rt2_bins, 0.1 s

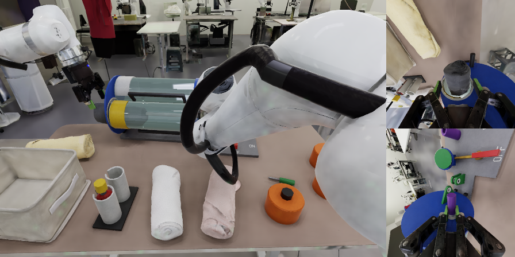R 602 -70 146, 71 6 -70, -71 9 -70, 22. L 661 336 174, -4 -24 -97, 99 -12 -1, 86. Camera -94 -39 568, 82 1 -57, 0 -100 -2

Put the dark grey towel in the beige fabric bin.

0 128 128 128 128 128 128 254 128 127 125 128 128 128 1
